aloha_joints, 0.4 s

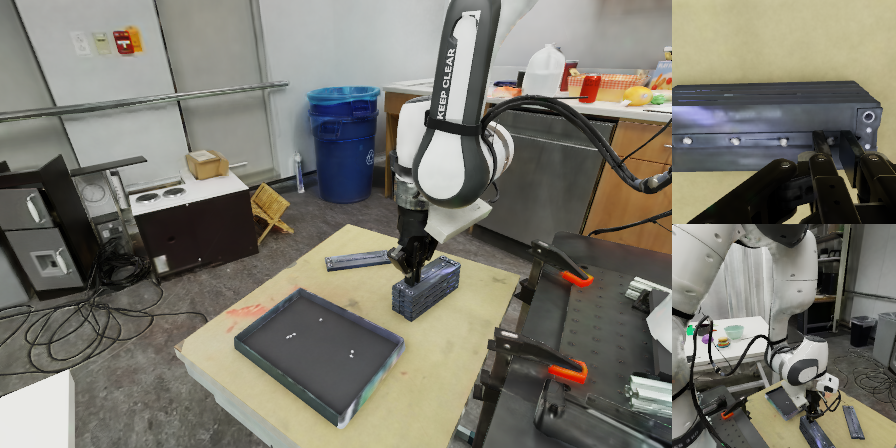R joints -9 33 0 -147 -5 180 11, 407 -53 -34, 0 0 -100, 25 97 0, 15. Camera 180 489 398, 54 -70 -47, -81 -59 -4
[-0.152, 0.574, 0.002, -2.569, -0.080, 3.148, 0.191, 0.17]

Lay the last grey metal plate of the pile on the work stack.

[-0.167, 0.371, 0.011, -2.583, -0.022, 2.951, 0.291, 0.66]
